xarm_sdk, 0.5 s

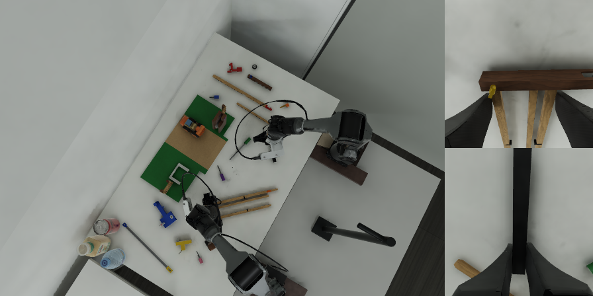R 262 -204 19, -1 1 -100, 76 65 0, 12. L 305 149 26, -19 -19 -96, 68 -73 1, 65. Camera 291 131 1440, 8 -14 -99, -86 -50 0
right.set_servo_cartesian([262.1, -203.5, 19.5, -179.9, -0.9, 130.4])
right.set_gripper_position(112)
left.set_servo_cartesian([304.7, 149.4, 26.1, 179.4, 15.5, 43.1])
left.set_gripper_position(627)

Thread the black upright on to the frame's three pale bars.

right.set_servo_cartesian([239.2, -166.7, 70.4, -179.3, -0.8, 130.7])
right.set_gripper_position(0)
left.set_servo_cartesian([303.5, 151.2, 28.1, 180.6, 16.6, 44.4])
left.set_gripper_position(240)
